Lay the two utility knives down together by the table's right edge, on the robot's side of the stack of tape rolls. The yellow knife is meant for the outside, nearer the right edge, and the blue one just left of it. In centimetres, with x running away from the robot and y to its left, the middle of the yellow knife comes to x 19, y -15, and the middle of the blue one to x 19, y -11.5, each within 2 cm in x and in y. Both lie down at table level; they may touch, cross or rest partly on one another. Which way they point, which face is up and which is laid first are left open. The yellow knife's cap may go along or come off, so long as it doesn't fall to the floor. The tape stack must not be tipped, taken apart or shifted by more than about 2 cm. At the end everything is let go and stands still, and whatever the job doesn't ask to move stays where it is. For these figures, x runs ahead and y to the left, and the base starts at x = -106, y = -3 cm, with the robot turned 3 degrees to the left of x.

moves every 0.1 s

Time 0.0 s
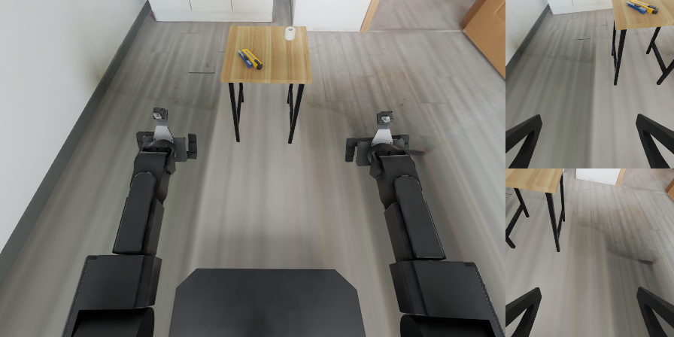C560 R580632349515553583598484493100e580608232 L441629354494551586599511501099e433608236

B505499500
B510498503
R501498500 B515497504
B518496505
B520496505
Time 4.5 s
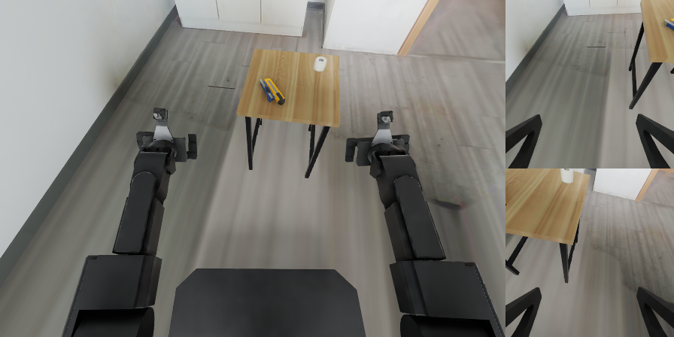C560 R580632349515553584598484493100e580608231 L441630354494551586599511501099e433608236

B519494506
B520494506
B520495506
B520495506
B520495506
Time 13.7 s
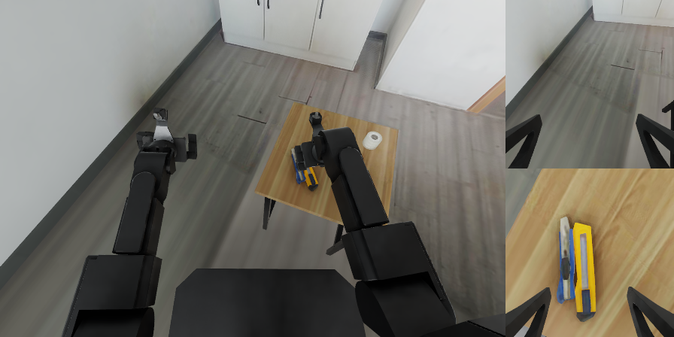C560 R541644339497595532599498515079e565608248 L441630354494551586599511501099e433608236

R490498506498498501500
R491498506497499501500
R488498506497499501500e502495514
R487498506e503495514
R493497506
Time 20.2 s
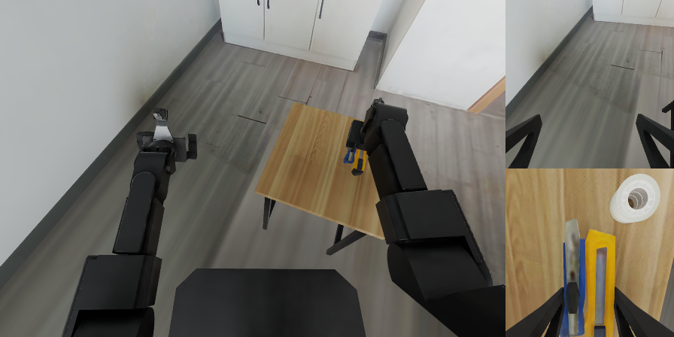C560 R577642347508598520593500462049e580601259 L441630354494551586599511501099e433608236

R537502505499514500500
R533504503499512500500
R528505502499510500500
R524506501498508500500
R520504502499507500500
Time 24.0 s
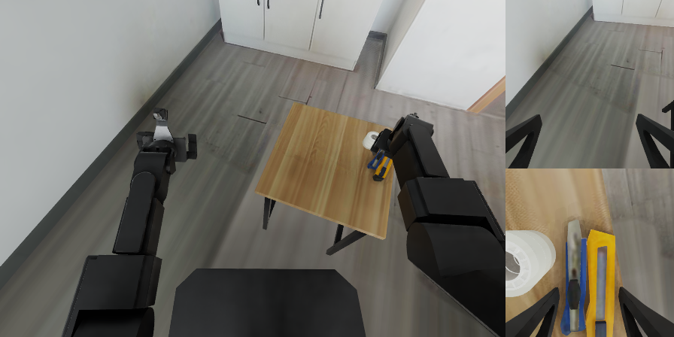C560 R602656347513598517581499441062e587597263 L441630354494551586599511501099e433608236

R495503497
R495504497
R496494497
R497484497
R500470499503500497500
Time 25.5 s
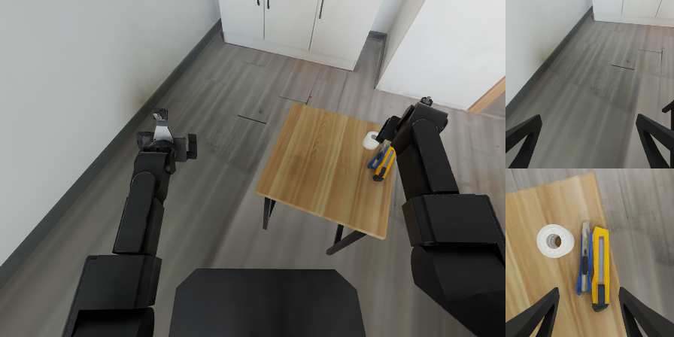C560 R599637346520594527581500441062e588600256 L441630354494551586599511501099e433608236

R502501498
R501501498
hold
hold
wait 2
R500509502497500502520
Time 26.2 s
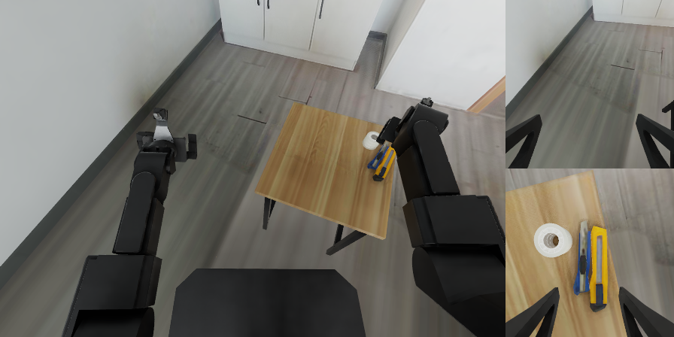C560 R599638345520594527581499442066e589599256 L441630354494551586599511501099e433608236

R500519504494500504520
R501527505492501506513
R500522510493501506500
R499515509495501504500
R500512507498501503500
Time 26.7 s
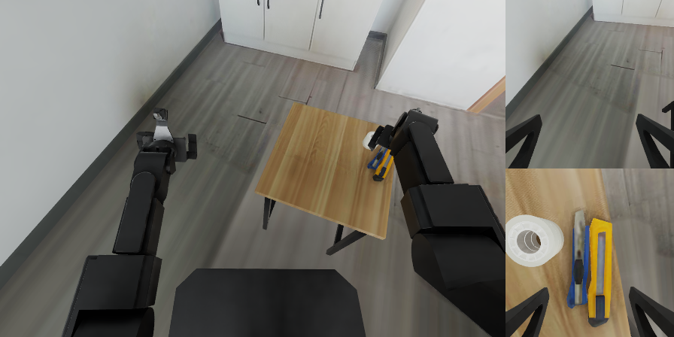C560 R600649345514598517582498442083e589598260 L441630354494551586599511501099e433608236

R498511506
R497510506
R494506508
R493504509
R494503508
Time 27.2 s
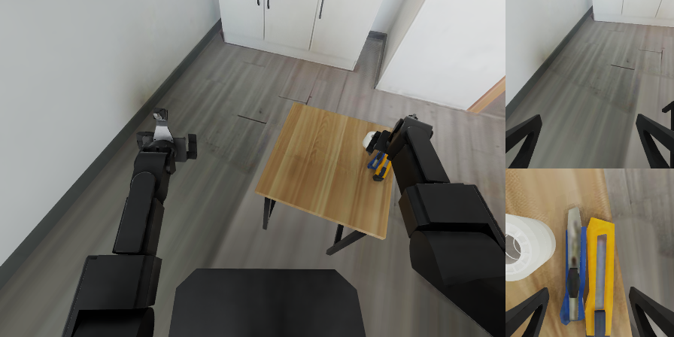C560 R601655345514598516581497442083e588597261 L441630354494551586599511501099e433608236

R494504507
R494502507
R493501508
R494499509
R494497508501500502495
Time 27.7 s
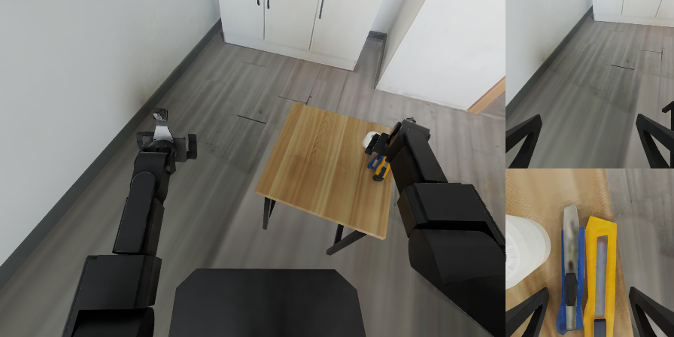C560 R601657345514598516581497442083e588597262 L441630354494551586599511501099e433608236

R493496508501500502495
R494496508501500502490
R494496508501501502490
R494496508501501502490
R495496506501500501490
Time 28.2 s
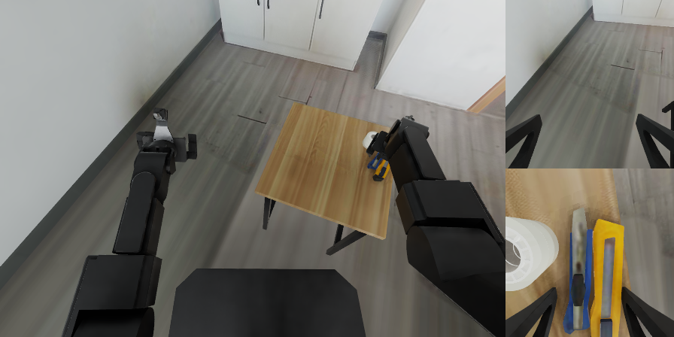C560 R600657347513598516581499442064e587597263 L441630354494551586599511501099e433608236

R498499503500500501490
R499500501500500500490
R499499501500500500490
R499498501500500500490
R499498501500500500490
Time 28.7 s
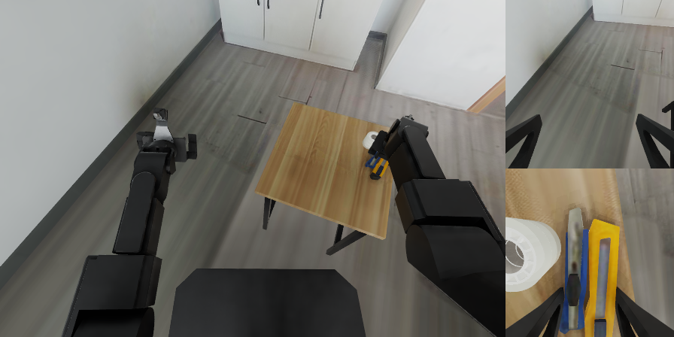C560 R600657347513598516581499442051e587597263 L441630354494551586599511501099e433608236

R499499501500500500495
R500499501500500500495
R501499501500500500495
R501499500500500500505
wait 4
R501499498
R500498496
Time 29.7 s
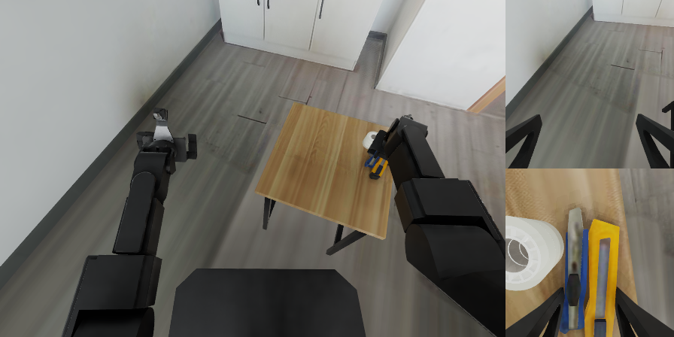C560 R599657347512598516581499442051e587597264 L441630354494551586599511501099e433608236

R500500495
R500500495
R500503493500500499514
R500504493499500499513
R500505493499500499509
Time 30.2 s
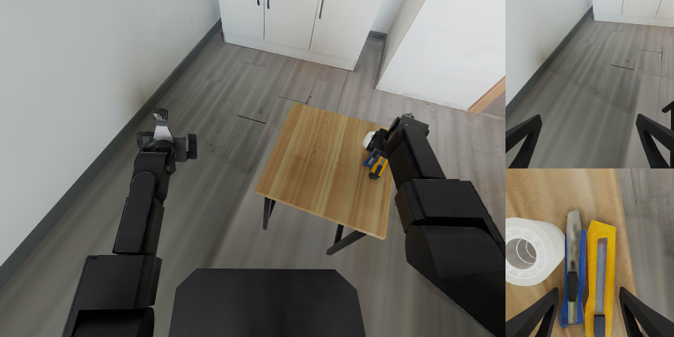C560 R599655347512598517581500442063e586597263 L441630354494551586599511501099e433608236

R501504494
R500505493
R500504495
R500492497
R500481499
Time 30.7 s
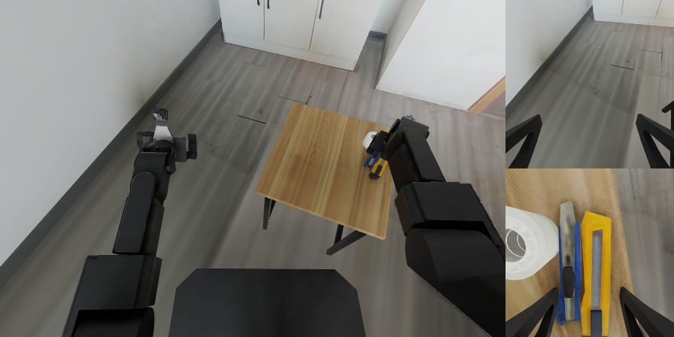C560 R599655345512598515581499441063e587598261 L441630354494551586599511501099e433608236

R499469501503499499500
R501462500505499497500
R501461497510500493500
R497463496512499492500
R493479496508498496500
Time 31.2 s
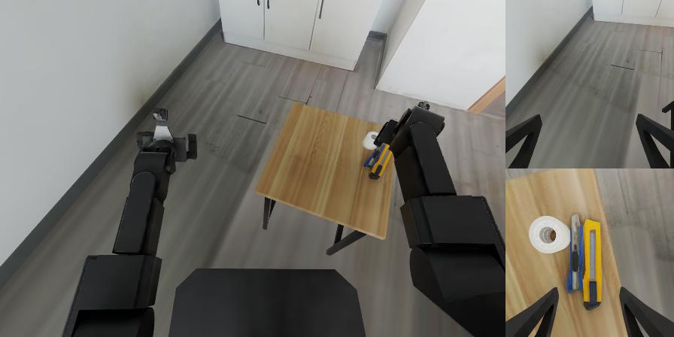C560 R598639344519595525581499441063e588600256 L441630354494551586599511501099e433608236

R496491500503499498500
R499497501
R499499501
R499499501
R498499501
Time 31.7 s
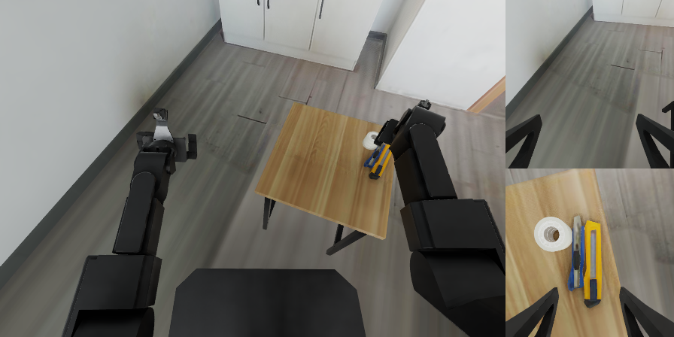C560 R598638344521594527581499441063e588600254 L441630354494551586599511501099e433608236

R499499501
hold
hold
hold
hold
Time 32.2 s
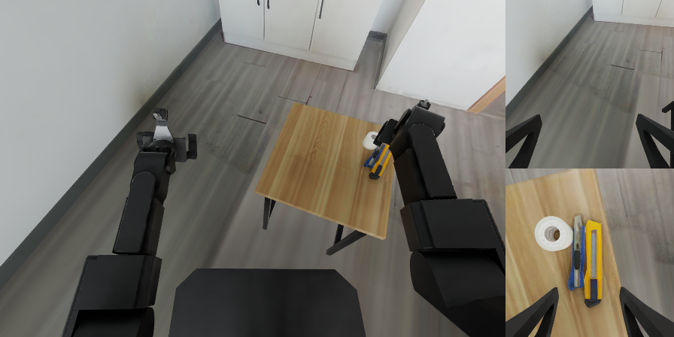C560 R597638344521594527581499441063e588600254 L441630354494551586599511501099e433608236

hold
hold
hold
hold
hold
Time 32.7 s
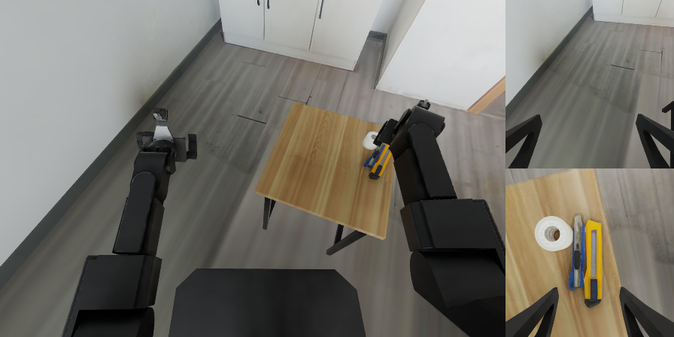C560 R597638344521594527581499441063e588600254 L441630354494551586599511501099e433608236

hold
hold
hold
hold
hold
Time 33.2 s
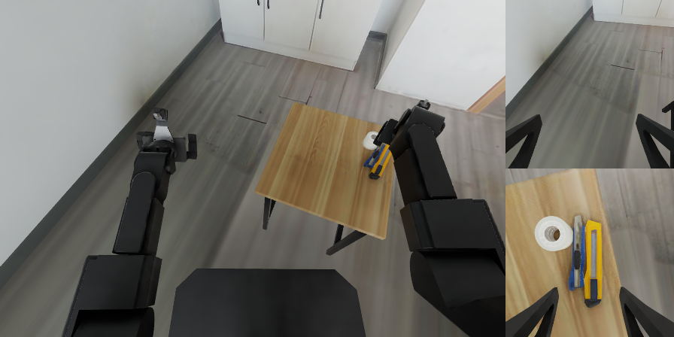C560 R597638344521594527581499441063e588600254 L441630354494551586599511501099e433608236

done
